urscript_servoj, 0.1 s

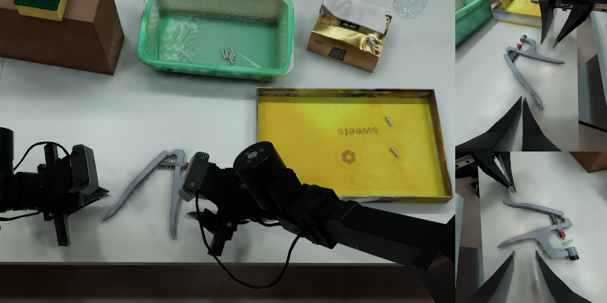R joints 44 103 46 7 -21 -16, 252 37 33, 18 71 -68, 94 -32 -9, 32. L joints 5 89 39 -27 49 77, 271 196 35, 19 -74 -64, -97 -24 -1, 0. Camera 3 3 850, 39 -2 -92, 0 -100 2
servoj([0.7692, 1.7928, 0.8097, 0.1215, -0.3724, -0.2796]) # right
rq_move(160) # right
servoj([0.0937, 1.5578, 0.6763, -0.4641, 0.8599, 1.3416]) # left
rq_move(255) # left

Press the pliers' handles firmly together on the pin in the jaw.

servoj([0.7536, 1.8204, 0.7240, 0.3305, -0.5290, -0.4631]) # right
rq_move(150) # right
